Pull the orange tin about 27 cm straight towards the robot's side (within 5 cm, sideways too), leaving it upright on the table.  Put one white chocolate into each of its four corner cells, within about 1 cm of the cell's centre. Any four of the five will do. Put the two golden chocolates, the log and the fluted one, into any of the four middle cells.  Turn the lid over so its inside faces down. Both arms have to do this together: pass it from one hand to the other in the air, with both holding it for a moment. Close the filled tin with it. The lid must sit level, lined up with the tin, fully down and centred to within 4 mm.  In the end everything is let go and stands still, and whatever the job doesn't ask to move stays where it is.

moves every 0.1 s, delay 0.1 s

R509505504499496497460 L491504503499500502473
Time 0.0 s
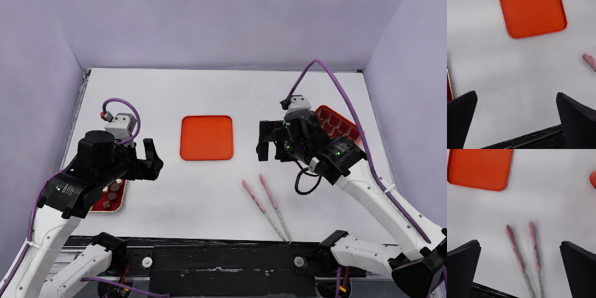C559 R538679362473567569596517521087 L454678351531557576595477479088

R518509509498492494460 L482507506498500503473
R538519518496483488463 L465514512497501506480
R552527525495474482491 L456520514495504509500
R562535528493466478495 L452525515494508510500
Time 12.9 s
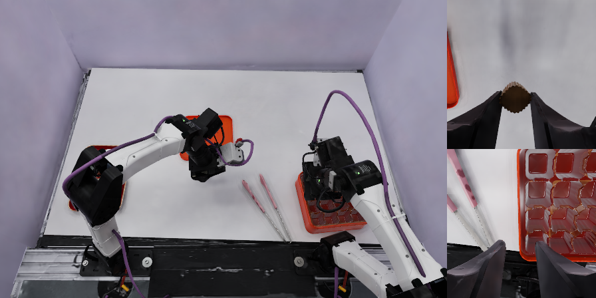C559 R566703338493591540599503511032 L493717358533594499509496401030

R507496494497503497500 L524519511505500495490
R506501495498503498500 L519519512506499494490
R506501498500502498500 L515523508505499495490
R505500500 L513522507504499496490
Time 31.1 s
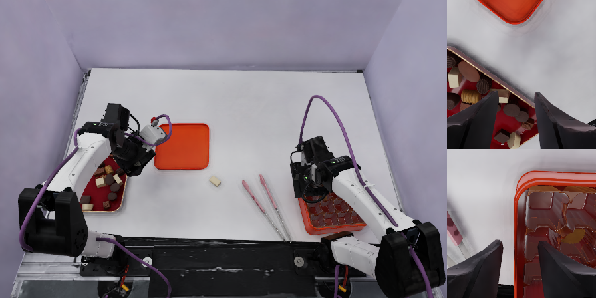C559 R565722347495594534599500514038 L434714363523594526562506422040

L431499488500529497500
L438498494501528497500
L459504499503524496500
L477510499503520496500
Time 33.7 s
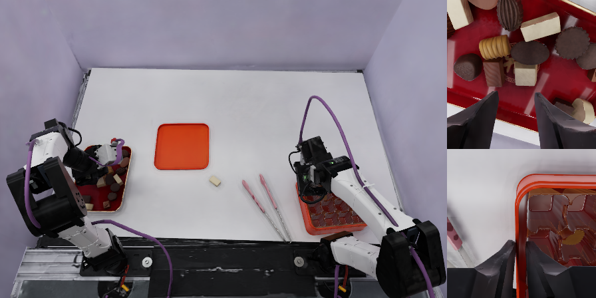C559 R565722348497593536599498512010 L403726361528594518535508407040

R500499500500500500490 L509499496499500494500
L508499496499500494500
L508499496499500495500
R506499498 L509499496499500495500
R511499496500501500490 L508499496500500495500
R517499494 L508499496500500495500
R520500492500502500490 L508499495499500495500
R516500492 L509499495499500494500
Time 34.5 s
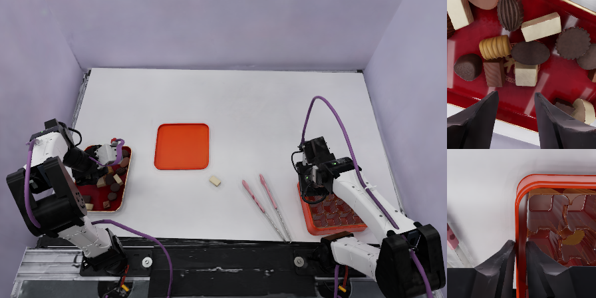C559 R567722348498593536599498511010 L403726361528594518535508407040

R509500494 L509499495499500494500
R505500495498499500522 L509499495499500494500
R504500496498499500522 L509499495499500494500
R504500496498499500521 L509499495499500494500
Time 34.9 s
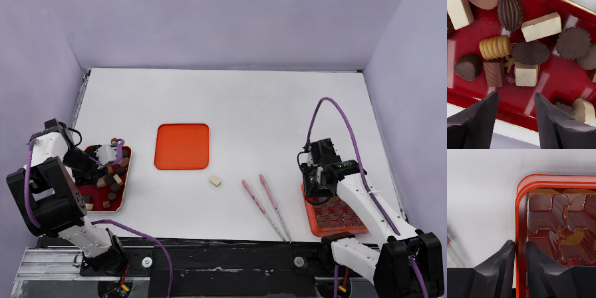C559 R569722347498593537599498510020 L403726361528594519535508407040

R503499496 L508499495499500495500
R502499496 L506499495499500496500
R503499496 L504499496
R502499497 L503500496
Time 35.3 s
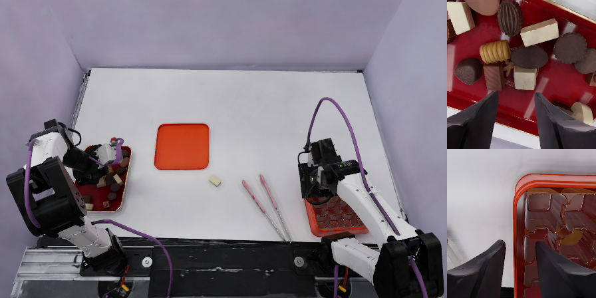C559 R570722347498593536599498511032 L404726361531593519535508407040

R502499497 L503500496
R502499497 L502500496
R502488497 L502500496
R502477497 L502500496
R498463499500499500517 L502500496
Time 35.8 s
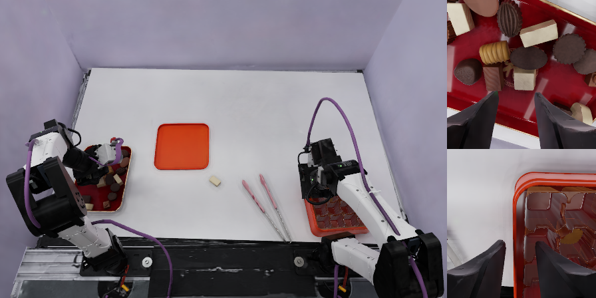C559 R570722346499594535599498511032 L404725361532593519535507407040

R492450504501498501517 L502500496
R469457507501491501513 L502500497
R448469508499484501500 L502500497
R428486509497479500500 L501500498
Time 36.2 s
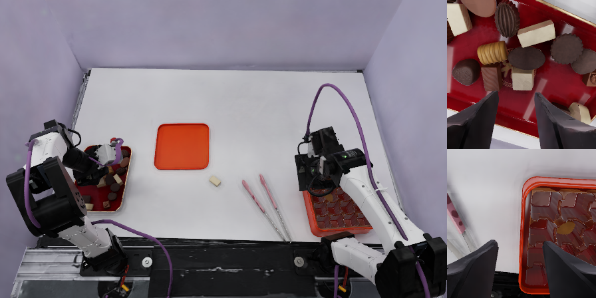C559 R565710349495592538598498517048 L405725360532593519535507407040

R421493513498478499500
R418494520500479500500
R414490526504479502500
R411487531506478504500
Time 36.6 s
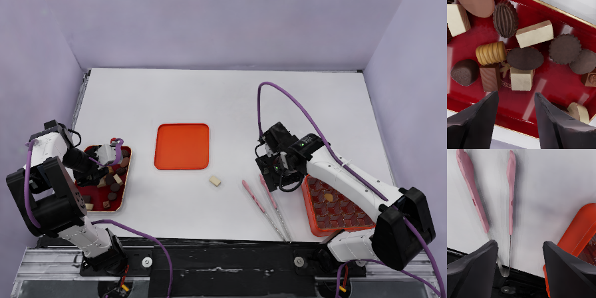C559 R541711349488595527589498545048 L405726360532593518535506407040

R409488530505477504500
R411490528504476504500
R412491526503475504500
R431500520503478504500
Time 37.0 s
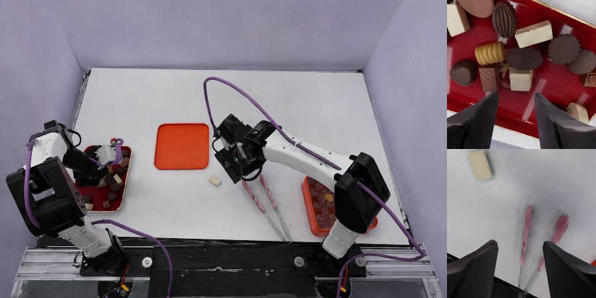C559 R513711357481595526576497565048 L405726360533593518535506407040

R448508513502482503500
R473519506501489502500
R483523506501493502500
R488526507502496504500
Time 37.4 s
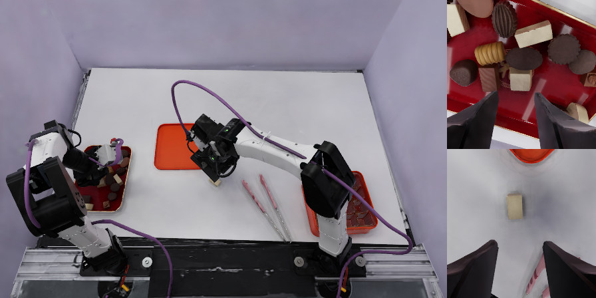C559 R499716360477595523565497576048 L405726360533593518535506407040

R492531505502497503500
R495534502501498502500
R494531504501498503500
R493523504501498503500
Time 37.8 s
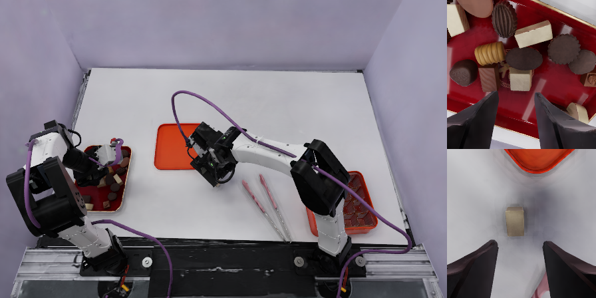C559 R499726360477595522564497577048 L405726360533593518535506407040

R492517505502499504500
R492509504502499503500
R494505503501499503500
R495502502
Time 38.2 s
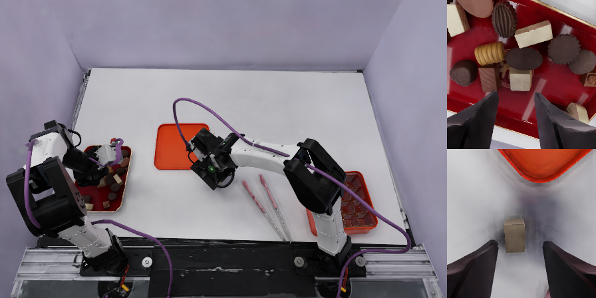C559 R498731360475594523563497577048 L405726360533593518535506407040

R497501501
R498501500
hold
hold
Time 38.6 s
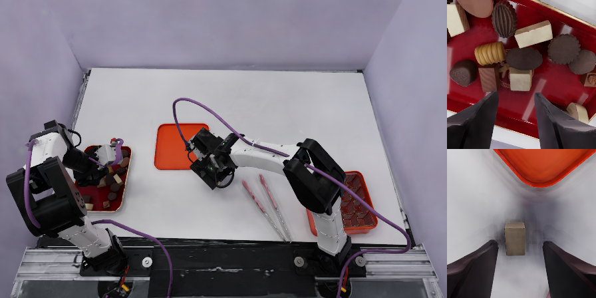C559 R497731361474594524563497577048 L405726360533593518535506407040

hold
hold
hold
hold
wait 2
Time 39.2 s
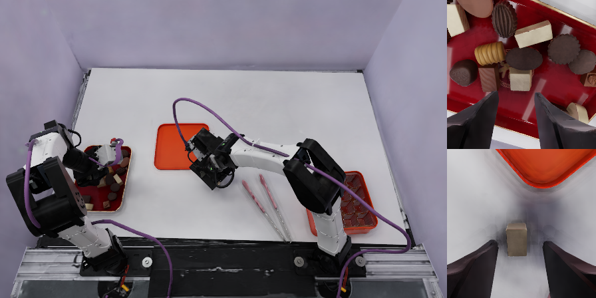C559 R497732361474594523563498578048 L405726360533593518535506407040

hold
R498501501501499500500 L502505500498499499500
R495502501502498501500 L503511499495497498500
R495502501 L503517499494497497500
R496501501 L503522500493498497500
